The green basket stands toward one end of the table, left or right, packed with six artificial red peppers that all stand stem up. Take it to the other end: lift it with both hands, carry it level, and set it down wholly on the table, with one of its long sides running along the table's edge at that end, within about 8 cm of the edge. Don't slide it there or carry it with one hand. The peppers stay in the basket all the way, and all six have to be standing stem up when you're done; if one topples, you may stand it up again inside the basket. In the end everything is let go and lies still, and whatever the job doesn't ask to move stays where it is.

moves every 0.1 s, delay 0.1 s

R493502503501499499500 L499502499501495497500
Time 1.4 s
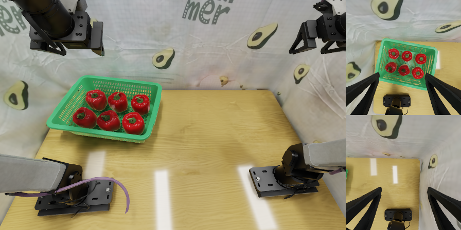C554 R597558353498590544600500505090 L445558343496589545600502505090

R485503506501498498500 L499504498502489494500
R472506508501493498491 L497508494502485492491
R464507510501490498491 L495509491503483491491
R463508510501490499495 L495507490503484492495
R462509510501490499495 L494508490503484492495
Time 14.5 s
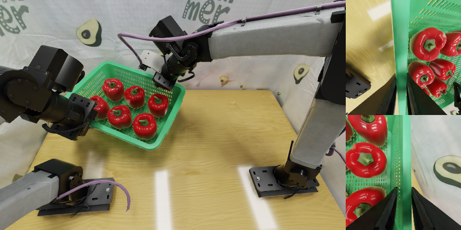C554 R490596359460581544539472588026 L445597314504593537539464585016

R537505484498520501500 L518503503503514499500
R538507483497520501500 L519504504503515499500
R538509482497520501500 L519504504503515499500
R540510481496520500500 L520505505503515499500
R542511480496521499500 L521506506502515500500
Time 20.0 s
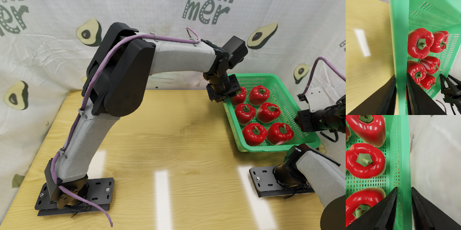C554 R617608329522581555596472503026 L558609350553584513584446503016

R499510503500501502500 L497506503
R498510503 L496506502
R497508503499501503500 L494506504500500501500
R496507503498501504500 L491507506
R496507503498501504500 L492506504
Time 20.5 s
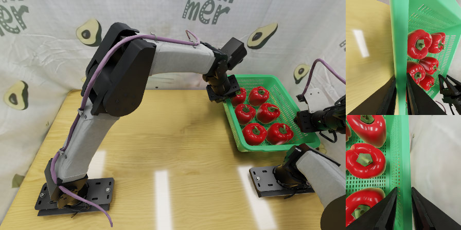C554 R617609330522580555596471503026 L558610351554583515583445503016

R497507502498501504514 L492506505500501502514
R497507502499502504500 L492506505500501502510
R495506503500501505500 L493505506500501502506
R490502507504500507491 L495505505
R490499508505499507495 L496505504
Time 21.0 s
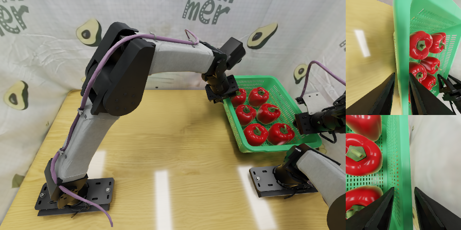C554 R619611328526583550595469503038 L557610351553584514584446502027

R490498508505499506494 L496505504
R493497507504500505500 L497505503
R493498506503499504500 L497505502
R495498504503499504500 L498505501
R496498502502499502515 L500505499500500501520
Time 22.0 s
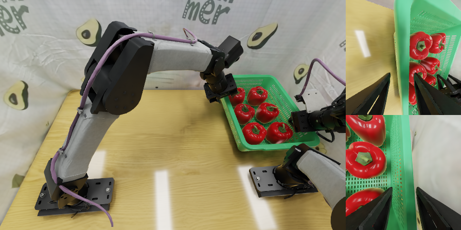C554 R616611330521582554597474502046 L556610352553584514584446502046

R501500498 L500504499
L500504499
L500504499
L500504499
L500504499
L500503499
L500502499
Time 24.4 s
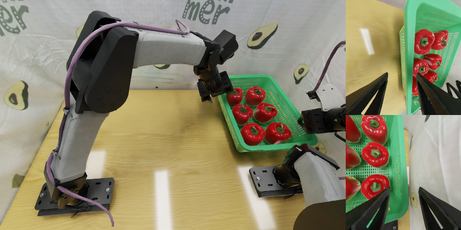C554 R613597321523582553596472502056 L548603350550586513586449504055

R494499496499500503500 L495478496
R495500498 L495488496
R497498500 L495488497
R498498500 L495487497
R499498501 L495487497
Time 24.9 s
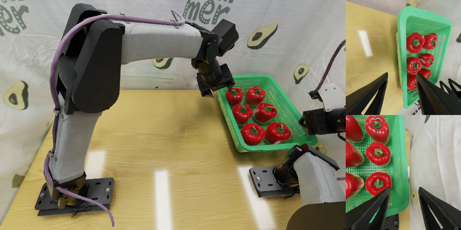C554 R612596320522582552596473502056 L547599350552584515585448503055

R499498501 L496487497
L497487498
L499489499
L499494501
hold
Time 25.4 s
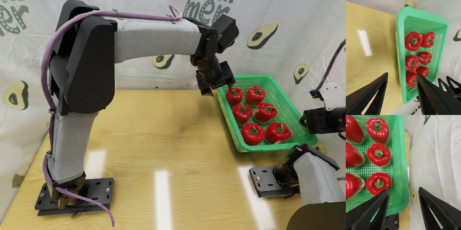C554 R612595320522582553596473502056 L546595349553584514584447503055

L500502502
L500502502
L501502501
L501502501
L501502501
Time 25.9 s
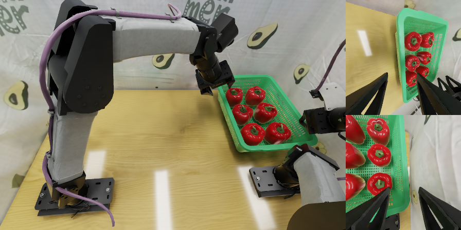C554 R611595320521582553596474502056 L546595349553584514584447503056

hold
hold
hold
hold
hold
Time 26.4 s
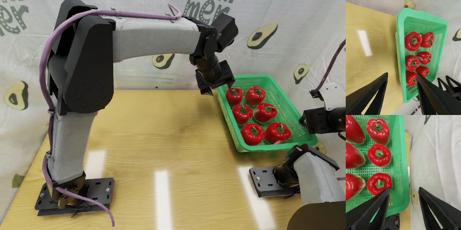C554 R611595320521582553596474502056 L546595349553584514584447503056

hold
hold
hold
hold
hold
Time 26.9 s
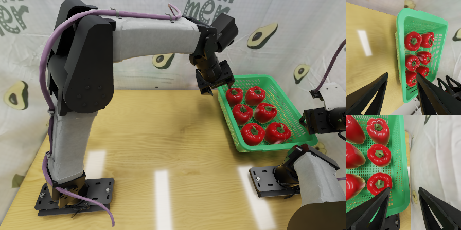C554 R611595320521582553596474502056 L546595349553584514584447503056

done
